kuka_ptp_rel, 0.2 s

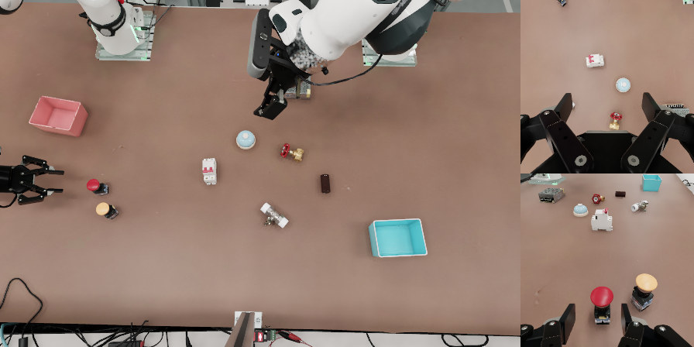R joints -13 43 -11 -85 51 88 -141, 607 -562 137, -13 81 -57, 99 16 0, 53. L joints -45 10 7 -93 -28 117 65, 482 21 418, -3 -46 -89, -100 7 0, 88. Camera 868 28 1041, -31 0 -95, -2 100 1

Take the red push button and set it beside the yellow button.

END
